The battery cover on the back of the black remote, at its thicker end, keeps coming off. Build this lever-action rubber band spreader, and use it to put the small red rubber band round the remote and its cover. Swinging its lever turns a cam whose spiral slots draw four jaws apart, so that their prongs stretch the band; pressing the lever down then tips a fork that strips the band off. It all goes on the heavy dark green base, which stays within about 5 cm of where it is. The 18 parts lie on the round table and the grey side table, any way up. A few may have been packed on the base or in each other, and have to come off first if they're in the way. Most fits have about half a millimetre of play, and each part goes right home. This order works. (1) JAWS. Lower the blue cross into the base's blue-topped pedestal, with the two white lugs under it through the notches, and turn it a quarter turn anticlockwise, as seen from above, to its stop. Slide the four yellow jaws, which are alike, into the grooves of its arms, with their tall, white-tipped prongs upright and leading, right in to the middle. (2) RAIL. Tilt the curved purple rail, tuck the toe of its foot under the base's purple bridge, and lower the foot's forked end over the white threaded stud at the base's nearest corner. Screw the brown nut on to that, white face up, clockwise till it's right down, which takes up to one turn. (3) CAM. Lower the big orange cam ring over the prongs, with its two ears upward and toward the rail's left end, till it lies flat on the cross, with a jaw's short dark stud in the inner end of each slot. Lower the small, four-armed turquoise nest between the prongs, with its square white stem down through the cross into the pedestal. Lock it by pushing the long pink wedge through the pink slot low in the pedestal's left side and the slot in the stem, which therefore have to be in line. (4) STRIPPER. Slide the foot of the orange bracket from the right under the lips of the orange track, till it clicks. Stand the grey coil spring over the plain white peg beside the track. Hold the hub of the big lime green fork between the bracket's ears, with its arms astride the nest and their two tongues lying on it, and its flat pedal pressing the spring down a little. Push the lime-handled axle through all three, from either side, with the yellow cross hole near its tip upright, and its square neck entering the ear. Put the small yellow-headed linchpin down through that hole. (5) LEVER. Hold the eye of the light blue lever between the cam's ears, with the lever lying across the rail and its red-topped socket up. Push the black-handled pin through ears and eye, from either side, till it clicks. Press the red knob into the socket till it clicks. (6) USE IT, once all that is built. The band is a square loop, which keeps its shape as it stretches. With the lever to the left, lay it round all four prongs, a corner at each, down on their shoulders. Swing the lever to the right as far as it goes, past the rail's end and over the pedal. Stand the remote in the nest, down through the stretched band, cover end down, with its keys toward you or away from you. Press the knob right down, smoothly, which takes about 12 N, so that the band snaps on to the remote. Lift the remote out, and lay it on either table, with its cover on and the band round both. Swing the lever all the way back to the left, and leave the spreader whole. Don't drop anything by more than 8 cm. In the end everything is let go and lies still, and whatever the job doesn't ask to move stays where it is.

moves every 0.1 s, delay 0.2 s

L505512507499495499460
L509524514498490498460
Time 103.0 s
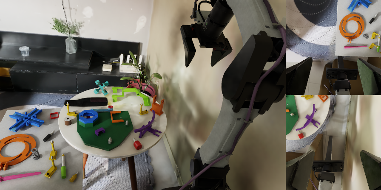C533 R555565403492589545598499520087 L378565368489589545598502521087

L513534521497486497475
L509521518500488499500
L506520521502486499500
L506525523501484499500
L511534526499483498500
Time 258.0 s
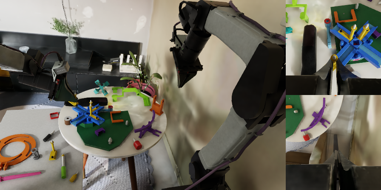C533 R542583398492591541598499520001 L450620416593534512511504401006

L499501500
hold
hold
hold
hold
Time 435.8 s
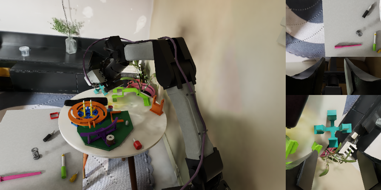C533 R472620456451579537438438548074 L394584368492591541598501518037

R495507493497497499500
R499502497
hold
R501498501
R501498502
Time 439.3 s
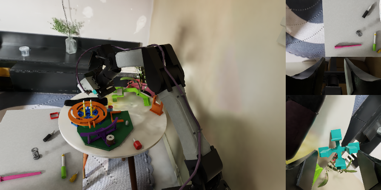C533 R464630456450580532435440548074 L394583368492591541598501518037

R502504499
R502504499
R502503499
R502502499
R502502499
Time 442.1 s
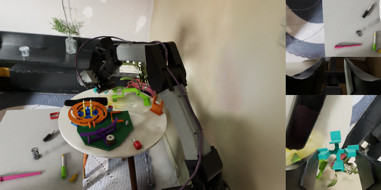C533 R465625451451583525439446559067 L394583368492591541598501518037

R486445449477507516490
R488446448476507516490
R489444447476507515490
R490443445476507514490
R492445443475506513490
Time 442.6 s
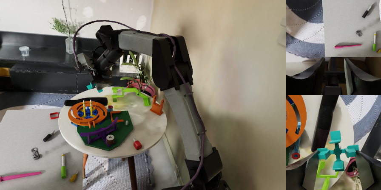C533 R463612437441580510455457579067 L394583368492591541598501518037

R493446442474506512490
R496451445475505511490
R497457451478504510490
R498464457482503508490
R498470464486502507490
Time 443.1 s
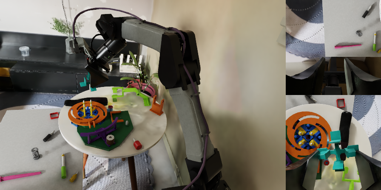C533 R461598419432573494470480593067 L394583368492591541598501518037

R497479470489500506490
R497485475491499506490
R496487479493499506490
R495486483496499507490
R493482486498499508490
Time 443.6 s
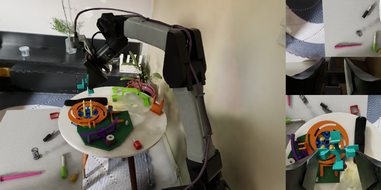C533 R462597410430570485476496597067 L394583368492591541598501518037

R491479488500498509490
R491480486499498509490
R491481486498498508490
R492480486499497508490
R492480487498497507490
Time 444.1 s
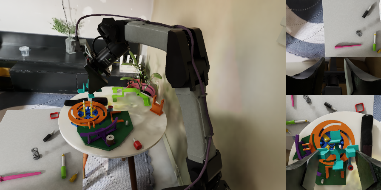C533 R462599408430570484478500598067 L394583368492591541598501518037

R492480486499497507490
R493479487499497507490
R493479487499496507490
R494480488499497506490
R497486494500498504490
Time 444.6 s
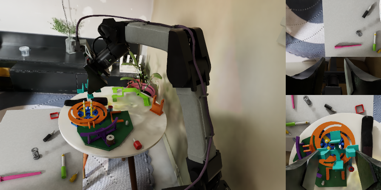C533 R461598407428567484478500598067 L394583368492591541598501518037

R500493500
R501498503
R501501504
R501501504
R501501504
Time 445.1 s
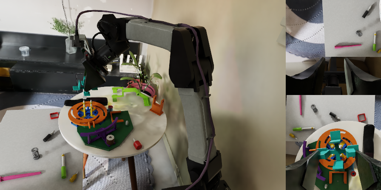C533 R460594404425564481475500597067 L394583368492591541598501518037

R501501504
R500501503
R500501502
R500501502
R500501502
R500501502
R500501502
R500502502
R500502501
R501504501
R501504501
R501504501500502497490
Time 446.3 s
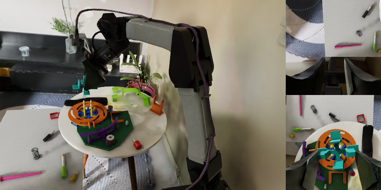C533 R460593404425563481476500597067 L394583368492591541598501518037

R500505500499503495490
R501506500498504494490
R500507500496505493490
R499512499495506492490
R499515498494506491490
R500516496494507490490
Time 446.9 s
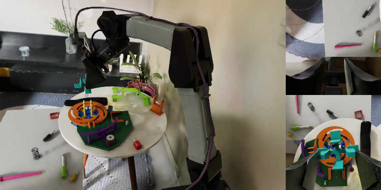C533 R461593405427567485479499598067 L394583368492591541598501518037

R500515497494507490490
R500512497495505493490
R499510497496504495490
R499509497497502497490
R498508497497502497490
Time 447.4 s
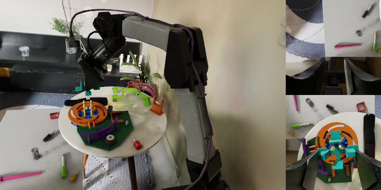C533 R461595405432572487485504599067 L394583368492591541598501518037

R498508497497501498490
R498507496497501498490
R498506497
R499505498
R500503499
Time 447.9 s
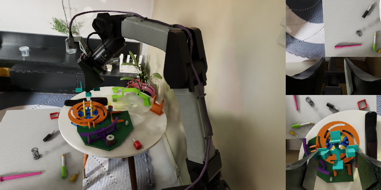C533 R461596405433573487486506599067 L394583368492591541598501518037

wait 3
R500501499
R499502499
R499502499
R499502499
R500502499
R500502499
R500502500
hold
hold
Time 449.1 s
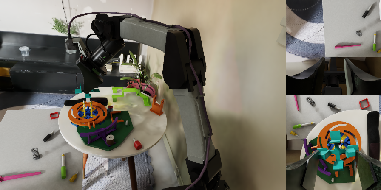C533 R461597404434573486487507599067 L394583368492591541598501518037

hold
hold
hold
hold
R499505501
